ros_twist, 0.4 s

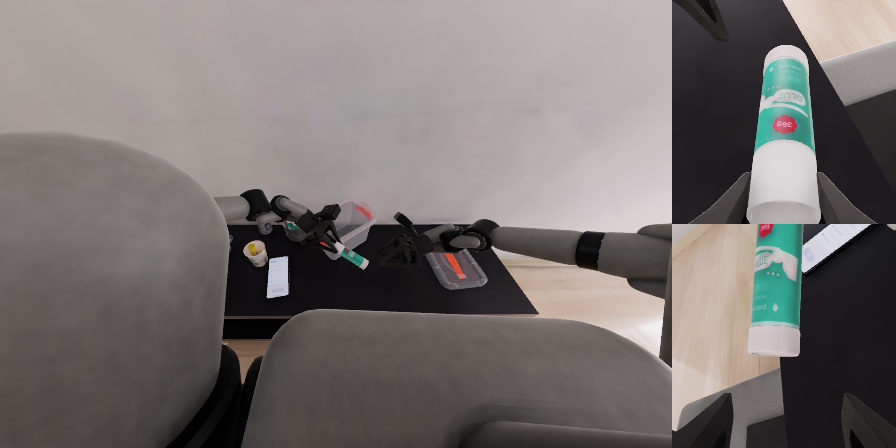R 376 -66 160, -19 91 -36, 82 -5 -57, 48. L 396 71 184, -30 -74 -61, -94 35 3, 27. Base. Camera 61 60 623, 70 2 -72, 4 -100 0

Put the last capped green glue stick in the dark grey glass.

right_twist: {linear: {x: 0.024, y: -0.069, z: -0.003}, angular: {x: -0.12, y: -0.31, z: 0.34}}
right_gripper: {position: 0.049}
left_twist: {linear: {x: 0.074, y: 0.066, z: 0.103}, angular: {x: 0.46, y: -0.07, z: 0.16}}
left_gripper: {position: 0.000}
cmd_vel: {linear: {x: 0.000, y: 0.000}, angular: {z: 0.000}}
